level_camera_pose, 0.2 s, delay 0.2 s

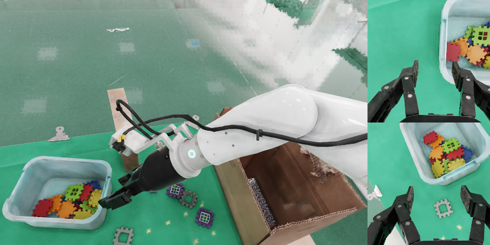R -118 519 204, -65 76 1, 39 32 86, 69. L -435 552 216, 7 95 31, 100 -7 -2, 50. Camera 745, 8 77 64, 100 -10 0
R471630301435576501539532586069 L391638304507595531600493498050

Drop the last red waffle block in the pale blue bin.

R473628301435576501539533586070 L390636302507595531600493497050
